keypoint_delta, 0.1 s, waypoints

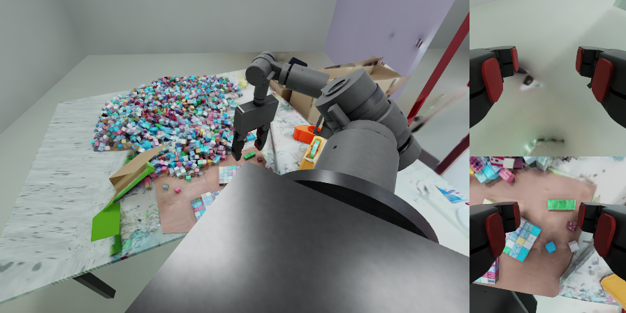R 55 738 761, -10 99 12, 85 2 53, 106. L -763 828 -86, -65 67 37, 52 3 85, 106. Base. Head -59 46. Camera 816, -1 71 70, 100 1 0

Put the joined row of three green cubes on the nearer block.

R520492520505502509497496506 L500500500500500500500500500 B500500500 E504500
